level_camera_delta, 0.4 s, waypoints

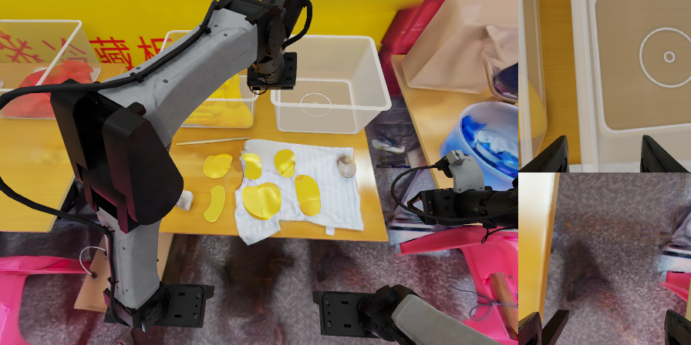R 369 471 153, -5 93 37, 99 1 10, 75. L 33 378 433, 17 84 51, 98 -12 -14, 44. Camera 547, -2 90 44, 100 2 0

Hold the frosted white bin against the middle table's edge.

R500500501501500500501 L497493510503491499501
